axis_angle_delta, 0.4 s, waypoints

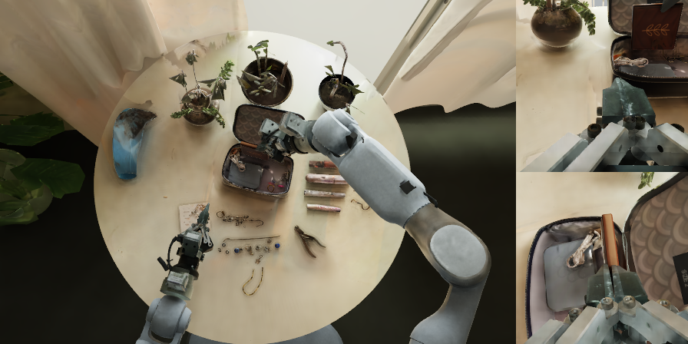R 586 119 104, 1 57 -82, 99 -14 -9, 5. L 416 225 98, 95 -12 -27, -13 -99 -1, 0. Camera 269 71 1353, 20 3 -98, 15 -99 0

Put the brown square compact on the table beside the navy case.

right position: -3.0 -5.0 3.7; rotation: 0.09 0.59 -0.80 10.7; gripper: 0.0
left position: 0.0 0.0 0.0; rotation: 0.98 -0.21 0.05 0.1
